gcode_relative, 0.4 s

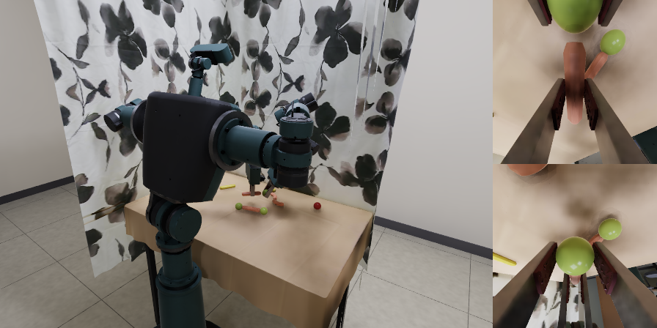R 403 -17 78, -36 33 -87, -67 -74 0, 34. L 355 27 86, -1 1 -100, -67 -75 0, 17. Camera -573 -728 656, 72 61 -34, 65 -76 0

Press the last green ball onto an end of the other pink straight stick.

T1 G91 G1 X-1.8 Y2.3 Z-1.1 A0.0 B0.0 C0.0 S20.9
T2 G91 G1 X1.8 Y-1.0 Z0.2 A-0.2 B-0.2 C0.0 S1.5
